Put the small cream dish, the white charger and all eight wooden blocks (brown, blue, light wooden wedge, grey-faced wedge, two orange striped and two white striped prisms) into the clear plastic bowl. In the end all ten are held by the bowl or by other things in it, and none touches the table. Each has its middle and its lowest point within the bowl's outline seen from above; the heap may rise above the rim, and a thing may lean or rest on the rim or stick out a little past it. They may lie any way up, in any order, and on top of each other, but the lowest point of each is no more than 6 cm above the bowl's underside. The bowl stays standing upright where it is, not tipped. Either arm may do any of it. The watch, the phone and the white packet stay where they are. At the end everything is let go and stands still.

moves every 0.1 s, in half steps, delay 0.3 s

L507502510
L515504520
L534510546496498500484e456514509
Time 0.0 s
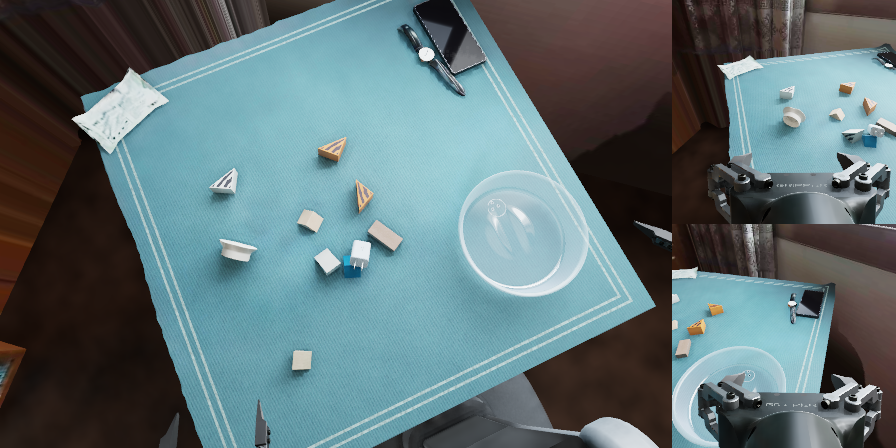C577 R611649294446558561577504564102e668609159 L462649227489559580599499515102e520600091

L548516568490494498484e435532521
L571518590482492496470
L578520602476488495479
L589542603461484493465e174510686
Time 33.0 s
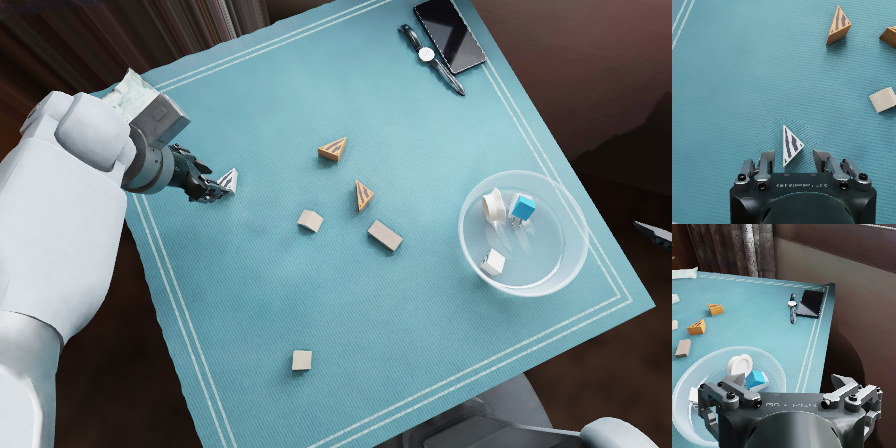C577 R611649294446558561577504564102e668609159 L449683311522596519565501424047e451559223

L504530506
L499518506
L498510504
L497504501500500500471
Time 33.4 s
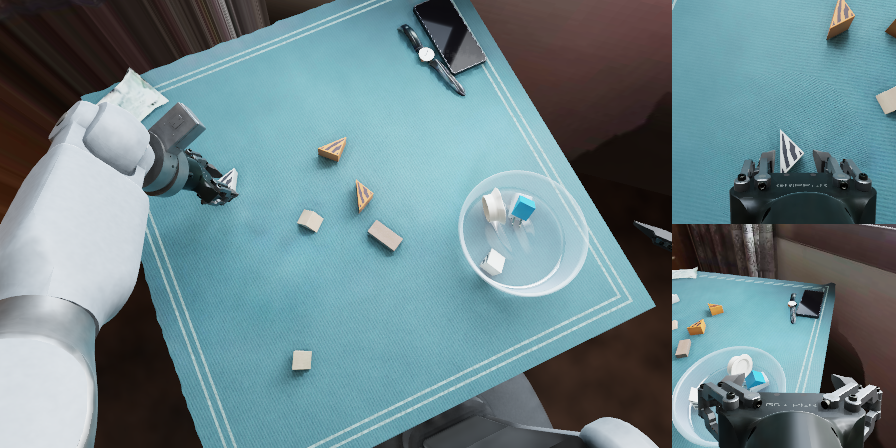C577 R611649294446558561577504564102e668609159 L452690311522596519564500423047e454564226

L500504500500500500471
L500504500500500500479
L500502500500500500491
L501502498500500500491
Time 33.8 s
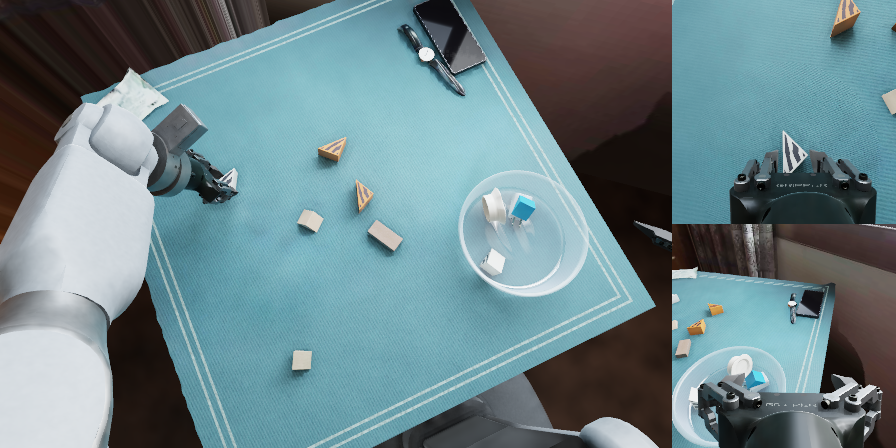C577 R611649294446558561577504564102e668609159 L451692312522596519564500424039e455566227

L501504498500500500490
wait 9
L499486497
L501472498
L518436495500498500490
L534406494500494500490
L579408486503488499490
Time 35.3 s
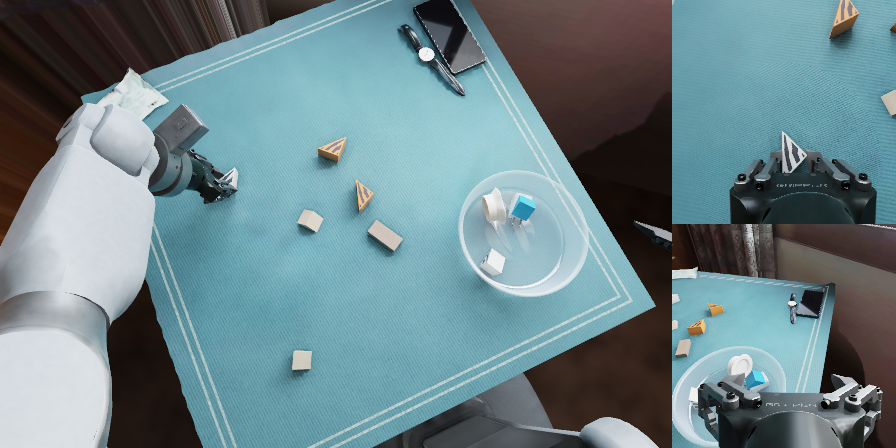C577 R611649294446558561577504564102e668609159 L452691312522596519564500423028e454565226

L619428476504482495490e461444440
L650456461502480492490e466474445
L652470462503478493490
L654482463503478495490
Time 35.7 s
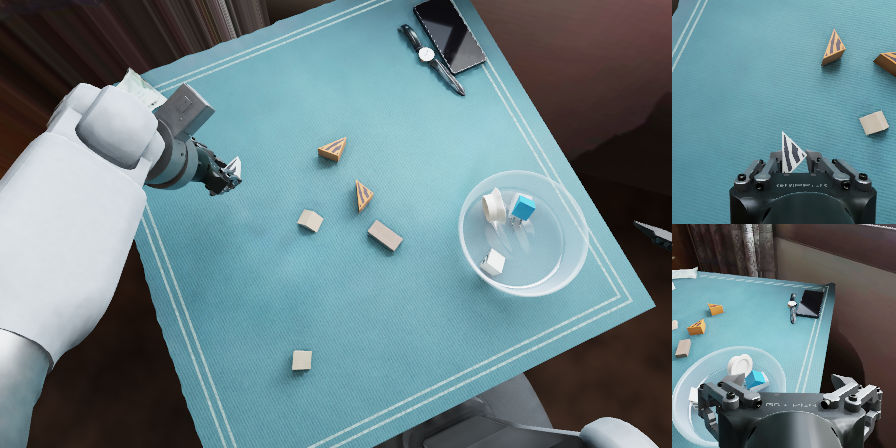C577 R611649294446558561577504564102e668609159 L457677312519596522570503428028e449553221

L650490461503476495490
L652498458504476495490
L647498458504476495490e512518521
L648496460504478495490e525516540
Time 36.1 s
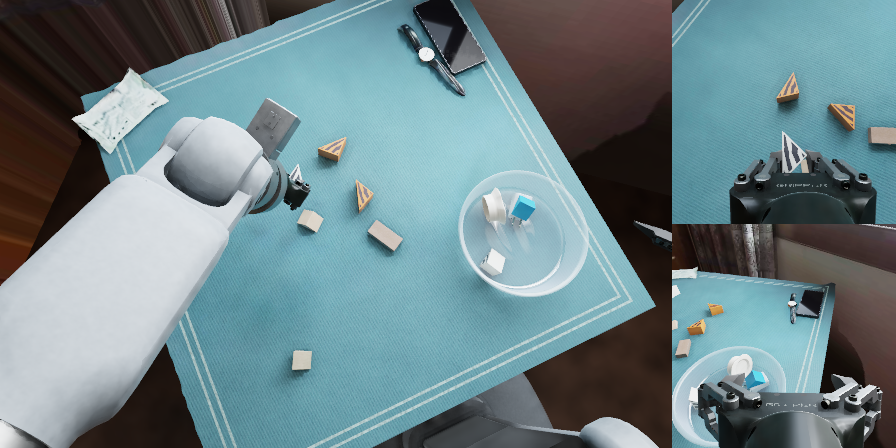C577 R611649294446558561577504564102e668609159 L488671305517594529584502445028e444552212

L647496464505478498490
L646498461503476497490
L646498461504476495490
L641502466506476496490
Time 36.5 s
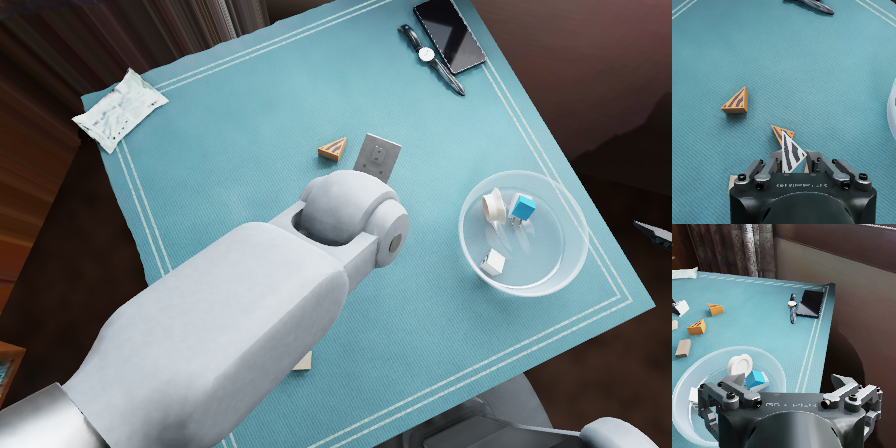C577 R611649294446558561577504564102e668609159 L516671298512593536593502464028e447557218

L640506463505478498490
L638520464503484499490
L631530470503488499490e599592552
L585550482501492498490e569592523
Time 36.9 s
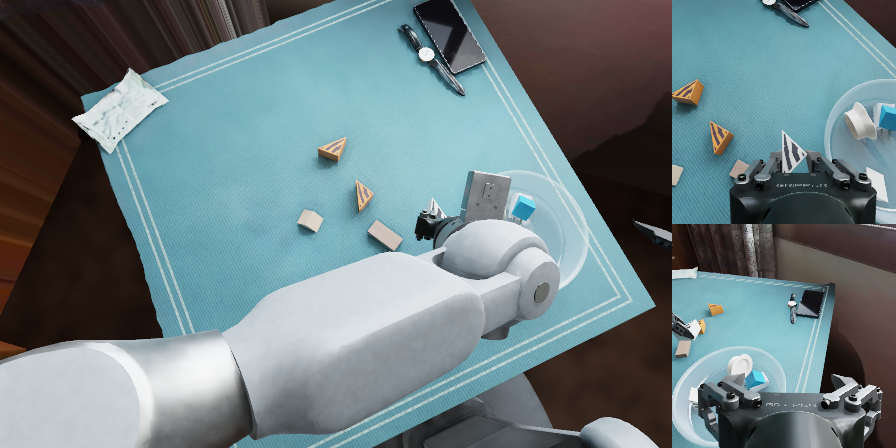C577 R611649294446558561577504564102e668609159 L544672292506591541599501483028e460567231

L548562491
L509558504
L503548503
L497530505e502538486
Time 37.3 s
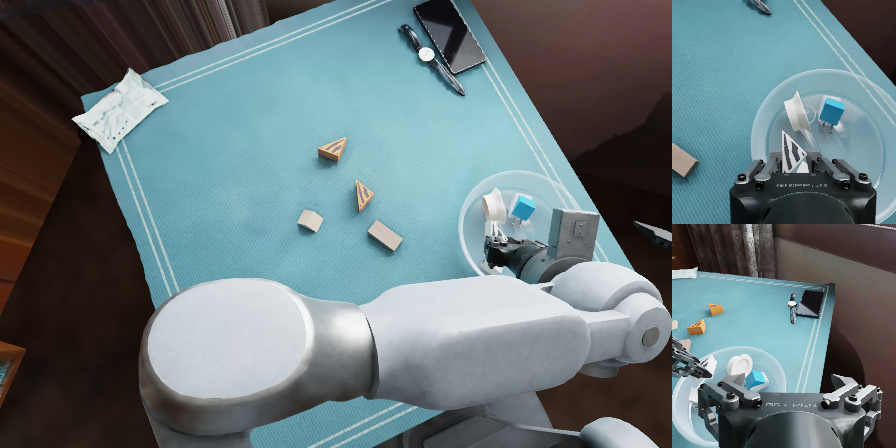C577 R611649294446558561577504564102e668609159 L566679285504590542600500490028e476583241

L497516505e499536484
L497508503500498500514
L495502506502500501509
L497500507502500501506
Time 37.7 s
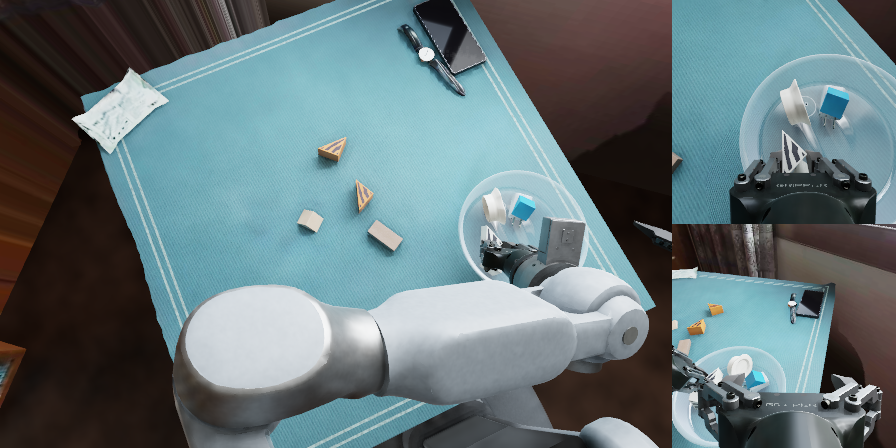C577 R611649294446558561577504564102e668609159 L567688285504590542600500490028e479589240

L497500505
L498500504
L498500504
L498500504
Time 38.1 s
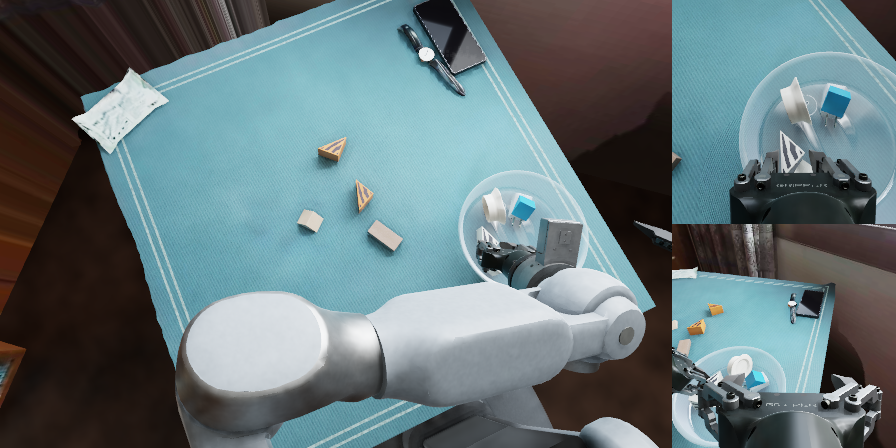C577 R611649294446558561577504564102e668609159 L567688285503590543600501491037e479591239

L498498504
L498498504
L498498504
L498498504
L498498504
L498500504
L498500504
hold
L498486504
L500474504
L496448505
L489430504
L453430516500496500500e450474479
L419444522500494500500e431472464
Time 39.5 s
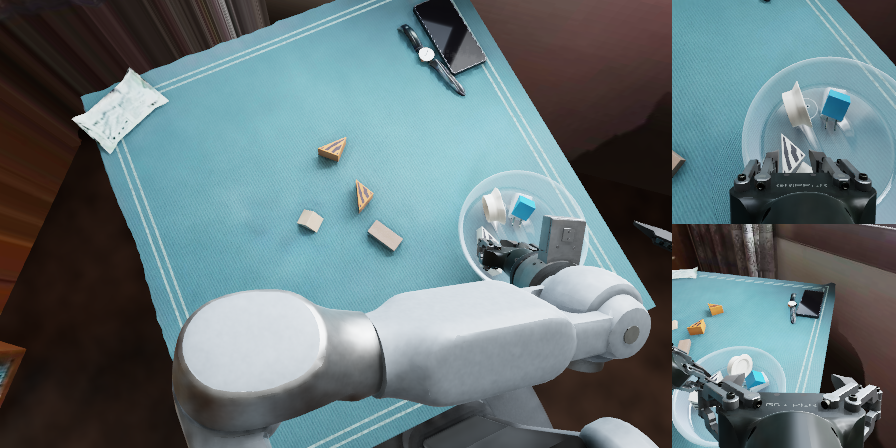C577 R611649294446558561577504564102e668609159 L567685286503590543600501491037e477590239

L389468530500490500505
L386478533501490498505
L379492532500490500508
L378498534500490500506
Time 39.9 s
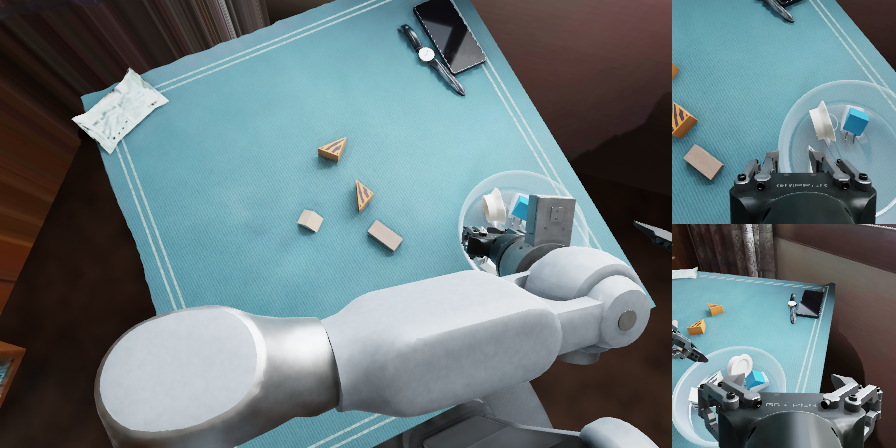C577 R611649294446558561577504564102e668609159 L554674289501590543600501495037e468584234

L381510538500488500506e447500438
L379520539502488501500e457508440
L411536530500492500500
L434544524497494501500
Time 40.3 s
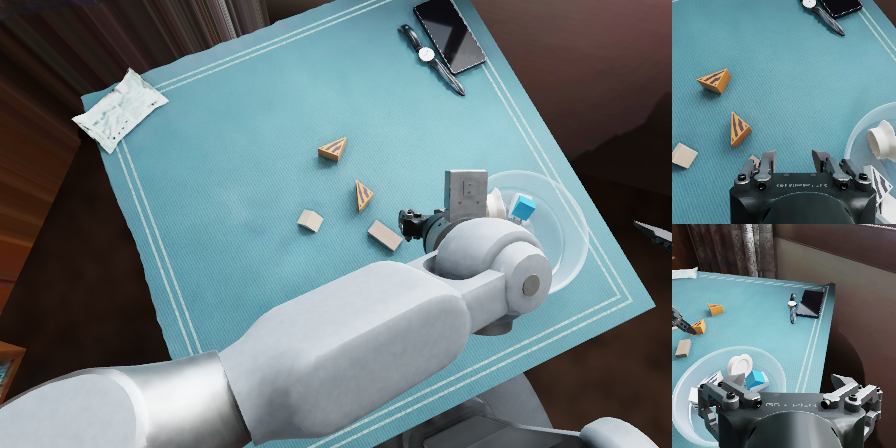C577 R611649294446558561577504564102e668609159 L531672296499590543600501501046e454579223

L467540514
L479532508
L495518502
L500508500
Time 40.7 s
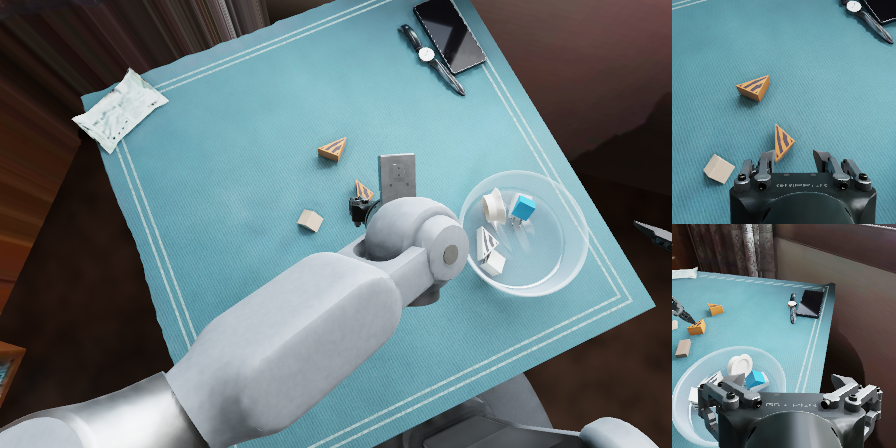C577 R611649294446558561577504564102e668609159 L515679302497590543600501506048e449580216

hold
hold
hold
hold
